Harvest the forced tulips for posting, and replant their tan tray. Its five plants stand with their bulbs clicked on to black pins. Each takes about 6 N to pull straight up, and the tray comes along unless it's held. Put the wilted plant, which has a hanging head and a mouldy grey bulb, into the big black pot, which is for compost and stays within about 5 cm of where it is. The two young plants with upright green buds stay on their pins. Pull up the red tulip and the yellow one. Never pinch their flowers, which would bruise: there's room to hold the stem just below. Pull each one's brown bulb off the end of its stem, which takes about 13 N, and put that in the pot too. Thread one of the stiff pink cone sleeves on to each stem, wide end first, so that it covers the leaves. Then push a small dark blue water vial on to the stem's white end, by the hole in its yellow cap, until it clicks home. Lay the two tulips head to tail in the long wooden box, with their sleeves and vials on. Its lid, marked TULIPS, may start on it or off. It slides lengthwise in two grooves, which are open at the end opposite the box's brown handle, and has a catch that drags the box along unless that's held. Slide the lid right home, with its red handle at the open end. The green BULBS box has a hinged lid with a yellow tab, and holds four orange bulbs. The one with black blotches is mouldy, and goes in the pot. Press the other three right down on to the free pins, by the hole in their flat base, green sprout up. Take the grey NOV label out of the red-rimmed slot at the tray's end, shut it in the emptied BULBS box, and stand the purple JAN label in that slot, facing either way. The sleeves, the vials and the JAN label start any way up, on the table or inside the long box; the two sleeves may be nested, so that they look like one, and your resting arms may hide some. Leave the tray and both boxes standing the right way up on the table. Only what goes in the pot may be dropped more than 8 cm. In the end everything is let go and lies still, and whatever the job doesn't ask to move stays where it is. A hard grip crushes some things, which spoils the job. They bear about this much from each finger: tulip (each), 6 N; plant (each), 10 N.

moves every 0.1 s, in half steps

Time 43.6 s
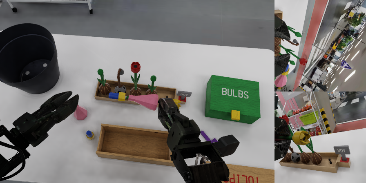C563 R513670327468549581484582445008e562651194 L452661330566514574570453446033e385636201

R474564420432498494500 L410580474525502548500
R476564424432498494500 L412580471525502548500e503484465
R473562427434498493500e482518576 L412582471523500549500e508490470
R474566426432500492500e488514589 L409578475523498547500
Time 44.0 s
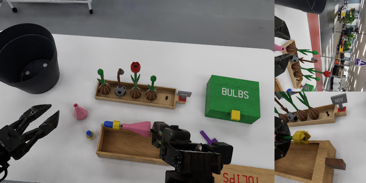C563 R509686308471585544487543410008e556654203 L434677325560522577579492440033e385632195

R484536461462498494500 L447548482512500528500
R491504499494498500500 L482520491502500506500
hold
hold
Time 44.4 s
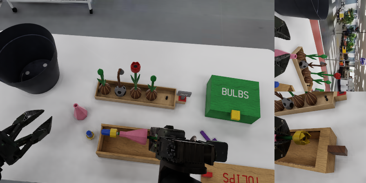C563 R507688306472589535488533407008e555655209 L429681323558524578580500440033e385632194

L504498501
L504500499
hold
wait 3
R500520500
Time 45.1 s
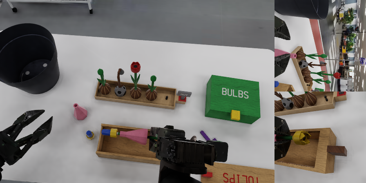C563 R507689306472589536488534407008e556655209 L429681323559524577580500440033e385632194

R498540501501500502500
R499552498e531494498
R499546498499500503500e537494504
R500530500
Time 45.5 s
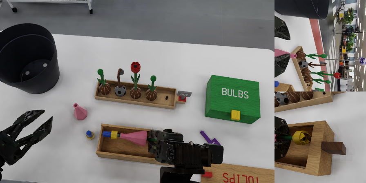C563 R507697307470588536488534407008e560654209 L429681323559524577580500440033e385632194

R499524498
R499524498
R499524498e524494509
R500518500499500503500e527494512
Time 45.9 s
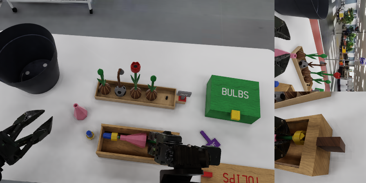C563 R507702306470588536487534407008e562654209 L429681323559524577580500440033e385632194

R501510502
R500510500
R500512500
R500514500
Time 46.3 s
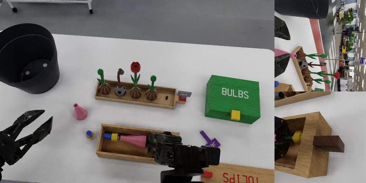C563 R507704307469588536488534407008e564653209 L429681323559524577580500440033e385632194

R502514499e513496508
R500508500e516496509
hold
hold
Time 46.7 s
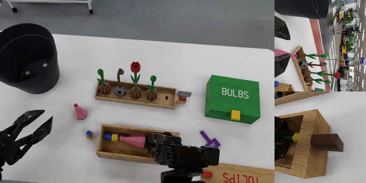C563 R507705307469588536488534407008e566653210 L429681323559524577580500440033e385632194

hold
hold
R500502500500502500510 L540502518498492501490
R500500500500502500510 L579504534498484501490
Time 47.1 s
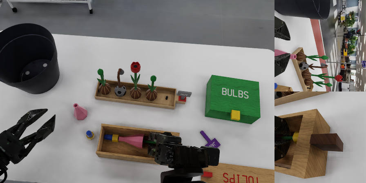C563 R507706307469588536487534407012e566653210 L433682326554525580583500444029e387634194

R499500498500500500507 L606498537500484500493
L606500537499484498500
R505480490 L606498537501484497500
R513460483 L606500537501484497500
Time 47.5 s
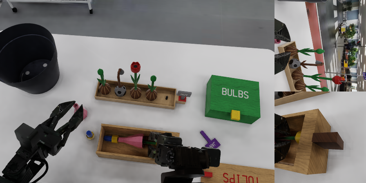C563 R507703305469588536487533407016e566653209 L453683334543526587589501455024e399643198

R514458491515506499500 L604502538499484498500
R509462497527510499500e515490450 L604500538499484498500
R501472491530510500500e508488438 L604500538499484498500
R500474494532510500500 L604506536497484499500
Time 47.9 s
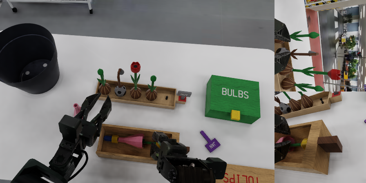C563 R509695306473579555481552416016e568651200 L474684342531526591595500467024e413652205

R499478492532510500500 L562502521500490500500e525516542
R500476494532512500500 L523500505e477502531
R501478496531510498500
R499478498532506495500
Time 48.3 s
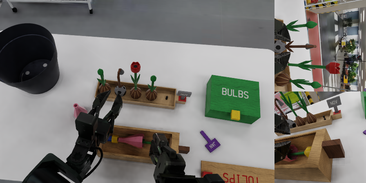C563 R510689306479562575476571434016e568648190 L479684343529526592595500470024e415653211

R507488521524488473500
R518498538514472449500 Le472496518
R525494559511466441500 Le469496521
R523498560509466440500e534504573
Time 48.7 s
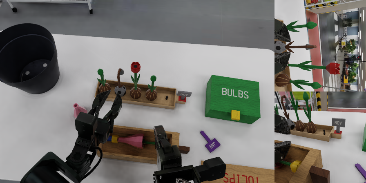C563 R512688314485561578515579441016e574648198 L479684343529525592595501470024e412653213

R525500561509466440484e531500570
R527504560507466440484
R528504562506466439490 Le478496516
R526506563506466439500 Le476496517
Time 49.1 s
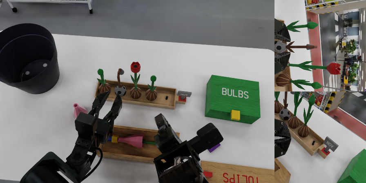C563 R517690326492563577562564454000e581646214 L479684343529526592595500470024e410653213

R525510561507464440500
R527514560507464440500
R530518562506466439500e511484562
R528520562506466439500e502486561
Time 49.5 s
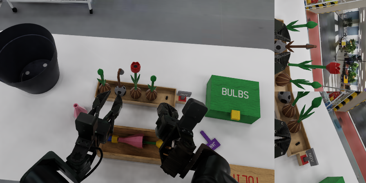C563 R522694337499562578593530477000e585642228 L479684343529526592595500470024e409653214

R525520561507466440500
R521518560508466442500
R515510537505480466500 Le489498510
R505500513501494491500 Le489498510
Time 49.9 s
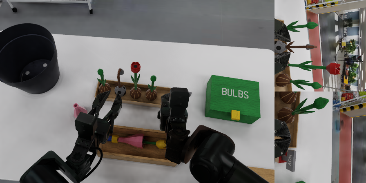C563 R525697346503559581600501496000e585639238 L479684343529526592595500470024e408652215

hold
hold
hold
R500514513 L507508521
R497526522502502499500 L513512538497500499500
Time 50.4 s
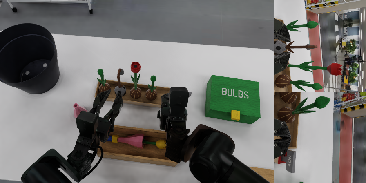C563 R525698348503559581600500496000e585640239 L480685346529526592595500470024e409653217

R495524521 L514508540
R493518509 L509508533
R497512503 L509510526
R498512501 L510506522e500500530
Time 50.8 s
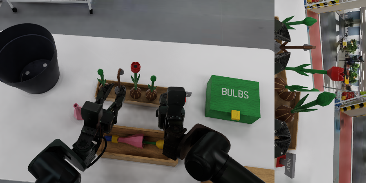C563 R525702350504558581600500495000e582641240 L482687352529527592595500470024e412654223

R497510499 L508502518e495498527
R497506499 L502500512
R497506499 L501502508
R498508501 L501504510
